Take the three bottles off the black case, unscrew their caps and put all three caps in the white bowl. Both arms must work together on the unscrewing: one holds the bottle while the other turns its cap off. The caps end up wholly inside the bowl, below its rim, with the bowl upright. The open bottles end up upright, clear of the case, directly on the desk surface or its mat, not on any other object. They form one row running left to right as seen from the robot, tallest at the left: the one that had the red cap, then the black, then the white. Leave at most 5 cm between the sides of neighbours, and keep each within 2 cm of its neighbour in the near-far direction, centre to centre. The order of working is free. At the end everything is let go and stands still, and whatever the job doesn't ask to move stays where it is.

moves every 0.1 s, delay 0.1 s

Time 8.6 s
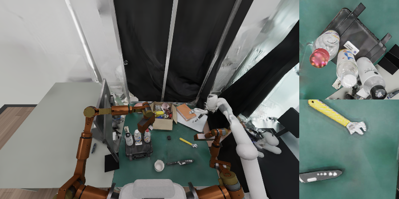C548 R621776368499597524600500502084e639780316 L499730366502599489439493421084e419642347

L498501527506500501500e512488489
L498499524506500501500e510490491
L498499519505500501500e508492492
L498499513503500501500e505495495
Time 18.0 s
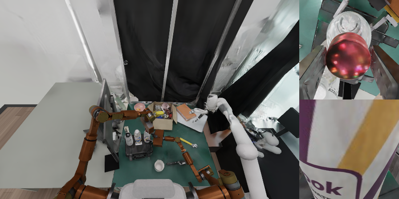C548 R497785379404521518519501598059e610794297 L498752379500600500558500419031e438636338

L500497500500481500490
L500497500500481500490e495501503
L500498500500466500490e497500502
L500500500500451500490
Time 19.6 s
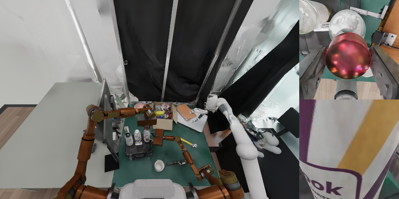C548 R497780379404521518519501598059e610793299 L497740378500600500599500511031e433633337

R500491500 L500487500
R500491500 L500486500
R500491500 L500485500e491502505
R500491500 L500486500e490504506
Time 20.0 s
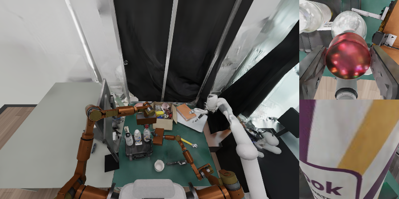C548 R497776379404521518519501598059e610792300 L497734378500600500599500511031e430633338

R500491500 L501486500
R500491500 L500486500
R500491500 L500486500
R500496501 L501492500
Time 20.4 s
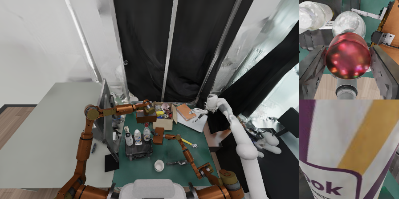C548 R497773379404521518519501598059e610792302 L497729379500600500599500512031e428633339

L501498500e497503503
Le497504504
hold
hold
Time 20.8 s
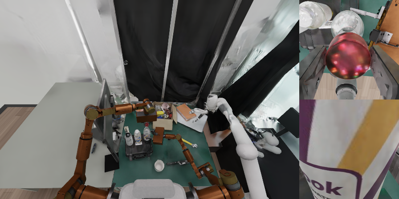C548 R496772379404521518519501598059e611792300 L498728378500600500599500511031e427633339

hold
R525511506499502501490e509505487
R584536517499509501490e528512457
R630557517499514500490e543514433
R609547506500512499490e536508444
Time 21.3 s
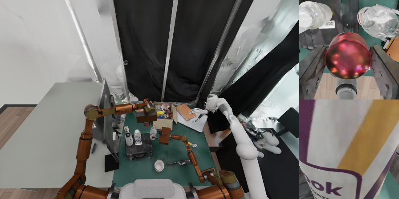C548 R520781384406520526527500596059e616794293 L498728378500600500599500511031e427633339

R548522499499506499490e516502474
R509505498
hold
hold
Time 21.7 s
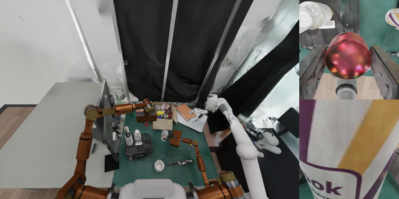C548 R541790385409521534535501594059e624796279 L498728378500600500599500511031e427633339

hold
R500513496e499501493
R500541486e495503478
R500562476e492504467
R500552477e493503472
R500523488e497501487
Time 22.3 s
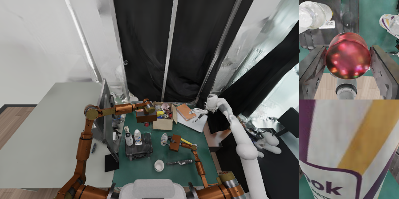C548 R541810377408522533534501594059e623797272 L497728378500600500599500511031e427633339

R500505497
hold
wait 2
R500502498
R500504497
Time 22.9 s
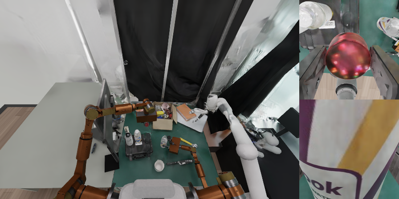C548 R540811376408522533534501594059e622797269 L497728378500600500599500511031e427633339

R500504498
R500504498
R500504497
R500504497
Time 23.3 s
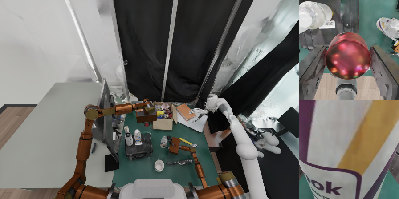C548 R540812375408521533534501594059e622797268 L497728378500600500599500511031e427633339

R500503498
R500503499
R500502499
R500502499
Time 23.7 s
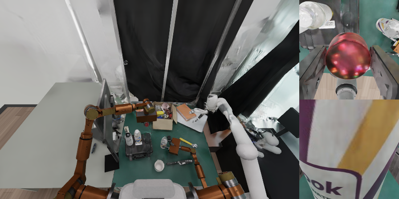C548 R540813374408521533534501594059e622797267 L497728378500600500599500511031e427633339

R500502500
R500503500
R500503500
R500502500
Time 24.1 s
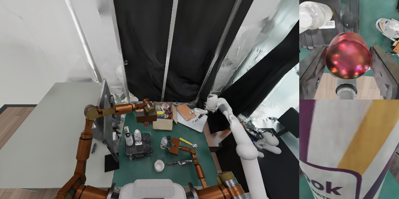C548 R540814374408522533534501594059e622797267 L497728378500600500599500511031e427633339

R500502500
R500502500
R500502500
R500503500
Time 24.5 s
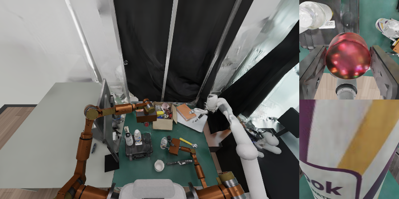C548 R540815374408522533534501594059e622797267 L497728378500600500599500511031e427633339

R500503500
hold
hold
hold
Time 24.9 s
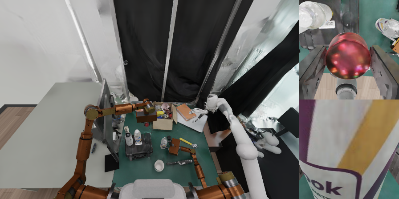C548 R540816374408521533534501594059e622797267 L497728378500600500599500511031e427633339

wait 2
R500501500500499500526
R500500500500499500526
R501500500500500500512
hold
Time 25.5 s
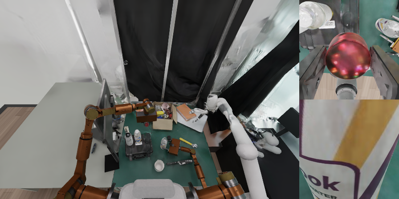C548 R541817374408521533534501594084e622797267 L497728378500600500599500511031e427633339

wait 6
R502489501e500500500
R507462502501500502500e502500502
R513434501501499503500e504499505
R519421496e506499508
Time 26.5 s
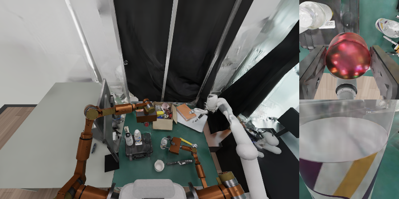C548 R543801375407519533534502594084e622797268 L497728378500600500599500511031e427633339

R521423491501500498500e506498508
R519439489501502497500e505499507
R512463491e504499504
R505486496e502500502
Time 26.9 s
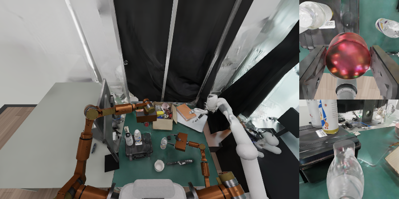C548 R550775371408520534535500594084e624797271 L497728378500600500599500511031e427633339

R501498500
hold
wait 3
L501504500501503501490e503501500
L506515499503509501490e509504500
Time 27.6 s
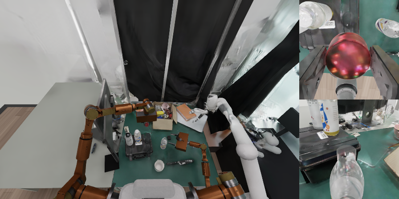C548 R551774371408520534535500594084e624797271 L497728379500600500599500511031e428634339

L513529498504516501490e516508501
L520544495505523503490e525513501
L524555490506530503490e532518501
L528564483506537503490e534521499
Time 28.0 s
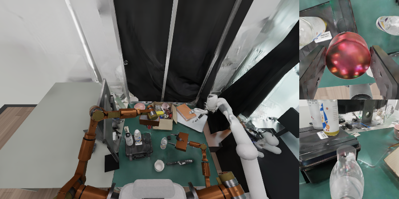C548 R551774371408520534535500594084e624797271 L506745377499600509597503476031e437639339

L529568475505541503490e536524498
L530570466504545502490e537526496
L528572454503547502490e538528494
L524571444501548501490e537529492
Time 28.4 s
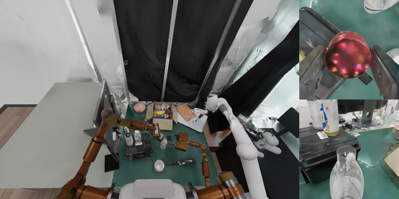C548 R551774371408520534535500594084e624797271 L519774363504599515561510421031e452649338

L520565439499546500490e534528491
L514559435497543499490e532528490
L509550436496538499490e527525490
L504539443496530499490e522521491
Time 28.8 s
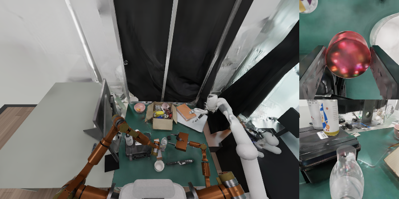C548 R551774371408520534535500594084e624797271 L526799337513599507501507400031e465659335

L501528455497523499490e516516493
L499516473498514499490e509509496
L499506490499505499490e503503498
hold
